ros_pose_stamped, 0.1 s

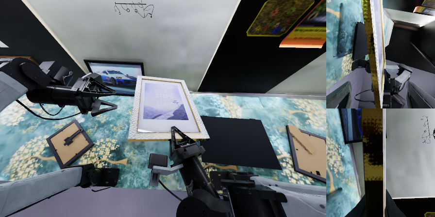R 147 -27 248, 91 37 -18, 26 -17 95, 15. L 245 179 276, 10 -95 -30, 21 -28 94, 67. Camera 64 1 553, 48 2 -88, 2 -100 -1
right_pose: {position: {x: 0.1474, y: -0.0271, z: 0.2482}, orientation: {x: 0.508, y: 0.578, z: 0.570, w: 0.287}}
right_gripper: {position: 0.0147}
left_pose: {position: {x: 0.2449, y: 0.1791, z: 0.2762}, orientation: {x: 0.798, y: 0.113, z: -0.022, w: 0.591}}
left_gripper: {position: 0.0671}

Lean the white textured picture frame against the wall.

right_pose: {position: {x: 0.1504, y: -0.0261, z: 0.2731}, orientation: {x: 0.537, y: 0.518, z: 0.611, w: 0.263}}
right_gripper: {position: 0.0000}
left_pose: {position: {x: 0.2363, y: 0.1741, z: 0.2738}, orientation: {x: 0.786, y: 0.135, z: -0.062, w: 0.600}}
left_gripper: {position: 0.0675}
